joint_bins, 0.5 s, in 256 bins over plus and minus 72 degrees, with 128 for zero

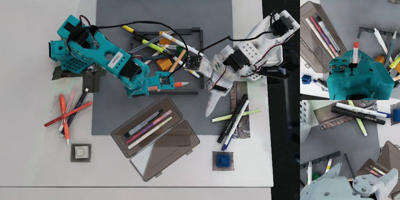R joints -39 -43 35 87 36, -100 -125 104, -12 15 -98, -96 24 16, 82. L joints 39 0 -1 85 -44, -121 50 93, -7 -6 -100, 98 20 -8, 8. Camera -255 -14 863, 15 5 -99, 6 -100 -4

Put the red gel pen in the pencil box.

167 109 150 119 164 126 151 152 98 127 177 0
